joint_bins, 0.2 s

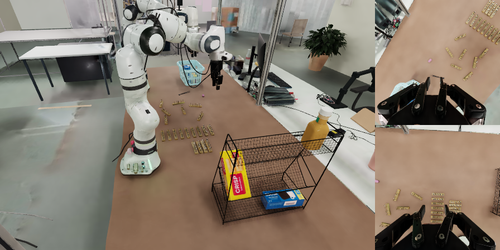R joints 19 -6 10 -118 -2 116 27, 471 -261 335, 5 -2 -100, 5 -100 2, 59. L joints -14 -12 -15 -118 -5 111 30, 451 265 388, 6 -7 -100, -83 -55 -1, 34. Camera 41 -1402 865, 17 81 -57, 98 -21 0

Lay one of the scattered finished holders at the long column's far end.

136 140 138 128 125 137 147 170 128 128 128 128 128 128 129 96
